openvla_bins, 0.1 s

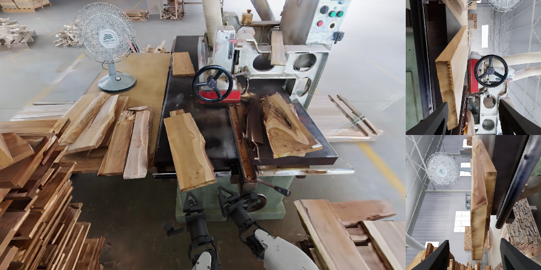R 69 223 773, -53 -57 62, 0 74 68, 52. L -45 228 715, -26 -65 71, 0 -74 -68, 51. Base. Head -16 42. Camera 725, 0 -74 -67

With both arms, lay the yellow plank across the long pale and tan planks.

128 125 129 129 128 128 147 129 130 135 125 128 124 149 128 128 128 128 128
